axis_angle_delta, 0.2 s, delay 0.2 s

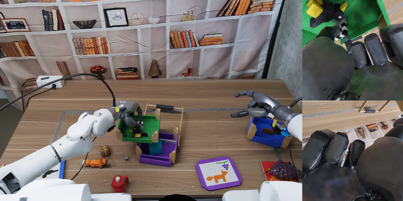R 494 -298 272, 26 64 -72, -92 38 1, 95, tips -75 -110 230, -76 -227 227, -28 -136 138, -7 -141 132, 7 -152 120. L 541 80 152, 3 -26 -97, 100 -2 4, 6, tips -57 159 216, -59 175 217, -32 148 125, -15 158 120, 5 162 111. Camera -182 47 963, 73 -2 -68, -4 -100 -1

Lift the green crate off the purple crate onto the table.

right position: 0.0 0.0 0.0
left position: 1.7 5.0 0.2; rotation: 0.13 -0.19 0.97 2.5; gripper: 0.0; thumb: 0.0 0.0 0.0; index: 0.0 0.0 0.0
